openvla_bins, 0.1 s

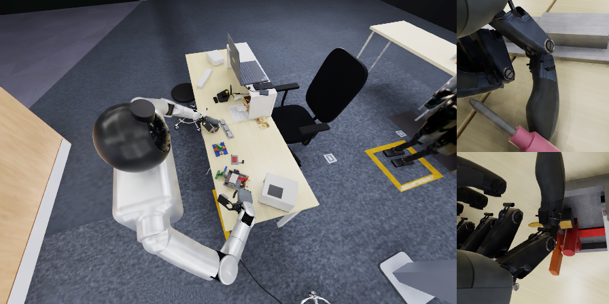R 30 285 1025, -34 51 79, 6 -83 56, 38, tips 22 90 51, 6 152 133, -22 87 78, -43 102 82, -63 120 75. L -111 -158 1393, 11 86 50, -97 21 -15, 9, tips 20 -60 64, 13 -123 130, -18 -101 59, -38 -117 63, -56 -130 67. Camera 1081, 0 -56 -83

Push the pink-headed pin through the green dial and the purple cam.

128 128 128 128 128 128 99 128 128 128 128 128 128 128 128 128 128 128 128 128 128 128 128 128 128 128 128 128 37 128 128 128 128 128 128 128 128 128 128 128 128 128 128 128
